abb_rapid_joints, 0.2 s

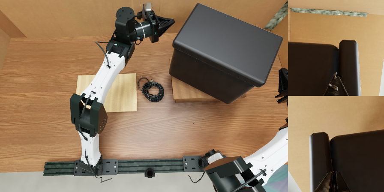R joints -61 71 64 -13 -72 79, 279 -442 217, 98 19 -9, -11 10 -99, 0. L joints -22 122 113 8 49 -91, 503 -94 216, 32 -95 -1, 3 0 100, 0. Camera 21 11 757, 34 1 -94, -3 -100 -2
T_ROB_R: MoveAbsJ [-61.5,70.6,64.4,-12.6,-72.4,78.8], vmax, fine, tool0;
T_ROB_R: g_MoveTo 0.0;
T_ROB_L: MoveAbsJ [-21.9,121.9,113.1,7.9,49.3,-91.0], vmax, fine, tool0;
T_ROB_L: g_MoveTo 0.0;

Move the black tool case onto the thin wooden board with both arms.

T_ROB_R: MoveAbsJ [-60.5,69.8,63.4,-11.6,-71.3,79.7], vmax, fine, tool0;
T_ROB_L: MoveAbsJ [-22.6,121.2,112.0,8.3,48.3,-90.8], vmax, fine, tool0;
